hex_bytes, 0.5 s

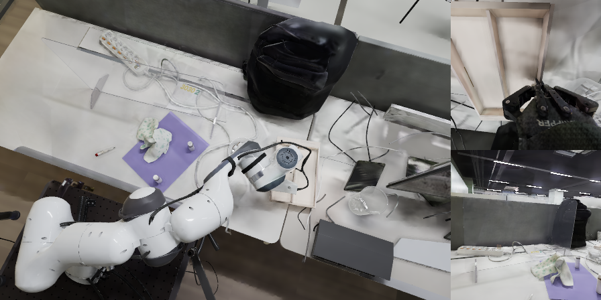R 209 1193 289, 4 99 12, -99 2 16, 6. Camera 1243, 0 95 30, 100 0 0

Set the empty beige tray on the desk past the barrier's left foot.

7D88006B77EF7FA800FF6
